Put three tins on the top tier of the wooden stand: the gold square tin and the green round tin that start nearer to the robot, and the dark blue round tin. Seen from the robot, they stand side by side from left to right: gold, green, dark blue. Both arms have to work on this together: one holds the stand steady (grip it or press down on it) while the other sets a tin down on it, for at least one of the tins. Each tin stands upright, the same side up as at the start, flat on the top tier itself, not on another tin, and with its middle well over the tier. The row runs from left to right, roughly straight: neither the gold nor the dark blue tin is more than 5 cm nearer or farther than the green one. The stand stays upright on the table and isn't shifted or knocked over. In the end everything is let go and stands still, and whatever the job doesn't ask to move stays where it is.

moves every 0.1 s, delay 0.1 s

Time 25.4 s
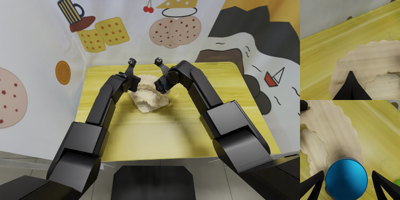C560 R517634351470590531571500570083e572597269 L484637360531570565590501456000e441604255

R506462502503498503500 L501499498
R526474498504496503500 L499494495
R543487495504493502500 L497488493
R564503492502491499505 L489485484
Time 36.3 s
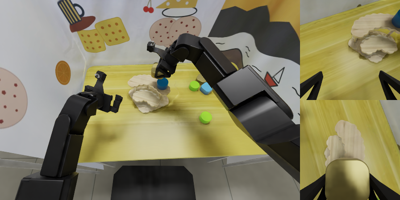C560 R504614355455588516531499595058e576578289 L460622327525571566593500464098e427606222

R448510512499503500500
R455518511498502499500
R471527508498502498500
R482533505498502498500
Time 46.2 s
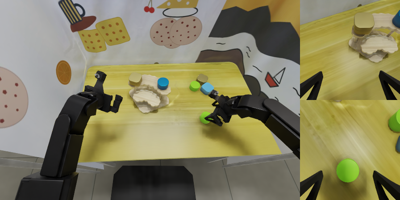C560 R574648319462588528558499582087e623578242 L460622327525571566593500464098e427606222

R498514497
R496521496
R494528494
R491532495
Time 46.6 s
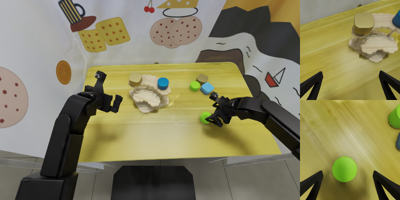C560 R575654319463588529558498581087e622579242 L460622327525571566593500464098e427606222

R493529496
R496523498
R497515501
R497509502
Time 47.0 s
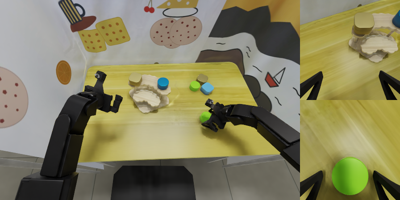C560 R575665316463589527559500581087e619582243 L460622327525571566593500464098e427606222

R495502505
R494498506
R494497506
R494498505
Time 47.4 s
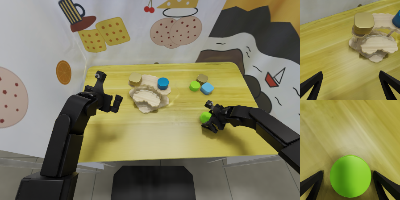C560 R575665316463589527559500581087e619583243 L460622327525571566593500464098e427606222

R493498505
R494498505
R494498505
R494498505
R494498505
R494498505
R495498504
R496499503
R496499503
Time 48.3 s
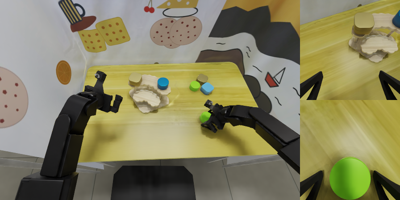C560 R574665317463589527559500581087e618583244 L460622327525571566593500464098e427606222

R496499503
R496499503
R496499503
R497499502
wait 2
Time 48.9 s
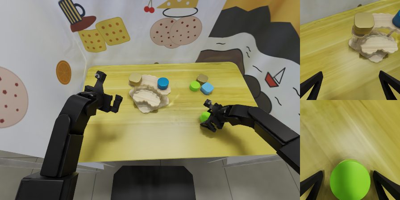C560 R573665317462589527558500581087e618583244 L460622327525571566593500464098e427606222

hold
R499500500500500501494
R500500500500500501494
R500500500500500500488
R501500500500501500488
R500500500500501500488
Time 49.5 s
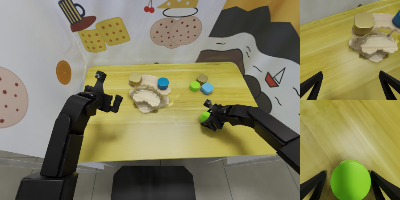C560 R573665317462588527558500581071e618583244 L460622327525571566593500464098e427606222

R500500500500500500488
R499500500500500501488
R499500500500500501488
R500500500500500500488
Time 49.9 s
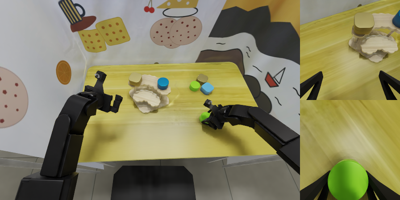C560 R573665317462588527558500581055e618583244 L460622327525571566593500464098e427606222

R500500500500500500488
R500500500500500500494
R500500500500500500494
R500497500500500500494
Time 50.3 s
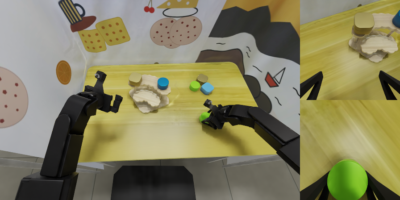C560 R573665317462588527558500581055e618583244 L460622327525571566593500464098e427606222

R500494500500500500504
R500486501
R499479501
R494470505
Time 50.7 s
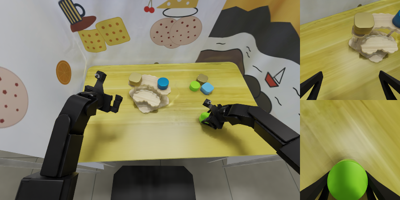C560 R572662317463589526558501582055e619583244 L460622327525571566593500464098e427606222

R492465508
R481461512
R472458517502500502500
R462454524503500503500
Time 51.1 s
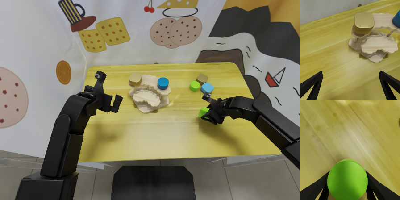C560 R567651319465591524559501581055e618582245 L460622327525571566593500464098e427606222

R453451530504500503500
R443453531504499504500
R443456529503498504500
R444460529502498503500
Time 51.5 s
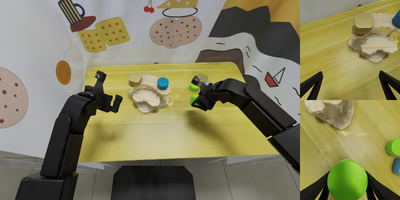C560 R550634331464590527559500580055e611585255 L460622327525571566593500464098e427606222

R444464528
R442468528
R442472528
R446479528
